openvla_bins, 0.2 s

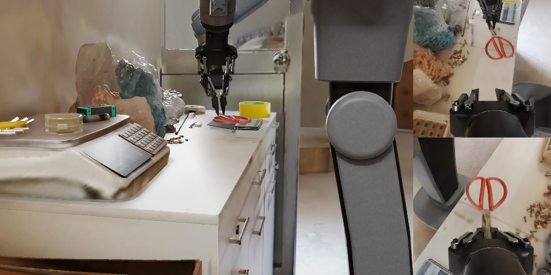R 41 -71 1487, 13 95 -30, -96 4 -28, 14. L 20 -107 1203, -1 76 65, 100 0 2, 36. Camera 276, 0 -98 -19

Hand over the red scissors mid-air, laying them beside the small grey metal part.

130 131 147 129 122 127 0 130 128 128 128 129 127 88
